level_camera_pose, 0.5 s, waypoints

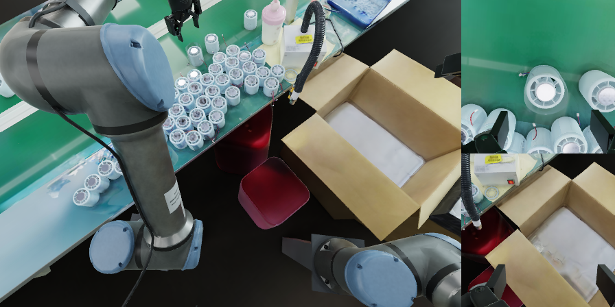R 393 325 255, 5 87 49, 100 -2 -8, 87. L -189 601 695, 0 100 0, 66 0 75, 80. Camera 743, -5 94 33, 100 5 0
R598581314505587549600498492087 L453650424500600500566500575080

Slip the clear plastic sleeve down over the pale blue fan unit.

done
